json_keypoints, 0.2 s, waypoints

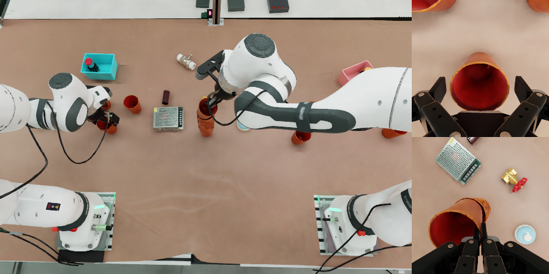R 361 13 273, 9 28 -95, 69 -71 -14, 5. L 361 483 63, 0 -1 -100, -11 -99 1, 88. Camera -39 29 1061, 32 2 -95, 1 -100 -1
{"right": {"points": [350.4, -21.3, 387.7, 353.0, 21.3, 274.9, 369.9, 3.9, 271.4]}, "left": {"points": [361.1, 484.1, 183.4, 355.6, 429.5, 63.7, 367.3, 537.4, 63.1]}}

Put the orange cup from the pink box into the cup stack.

{"right": {"points": [353.5, -17.4, 380.9, 352.8, 19.1, 266.1, 366.8, 5.0, 263.3]}, "left": {"points": [361.5, 484.8, 181.3, 357.4, 430.5, 61.3, 369.5, 538.4, 61.2]}}
